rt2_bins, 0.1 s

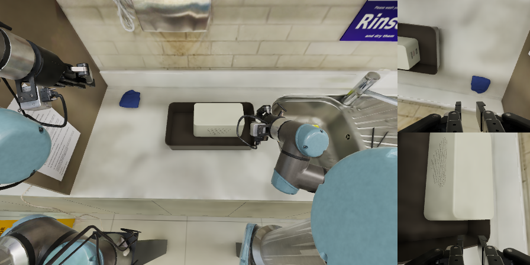R 496 -209 290, 67 21 -71, 72 2 69, 24. L 428 318 559, 50 -7 -86, -11 98 -14, 24. Camera 77 -1 932, 48 3 -88, 3 -100 -1

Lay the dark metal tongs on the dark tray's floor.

0 128 128 128 128 128 128 186 122 132 131 132 129 124 184
